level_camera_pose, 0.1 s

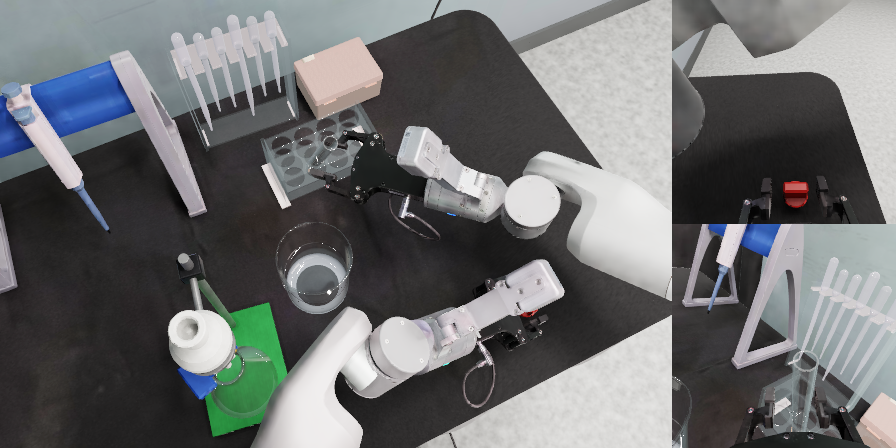R -10 637 361, -93 15 35, 30 -25 92, 37. L 247 722 192, 78 50 37, 42 0 -91, 44. Camera 765, 0 92 39, 100 0 0
R498659340407515535530475592037 L562680298578550537542500409044

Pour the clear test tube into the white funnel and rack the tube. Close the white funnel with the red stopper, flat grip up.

R496658342408514536531474591000 L564682299579550537542500409000
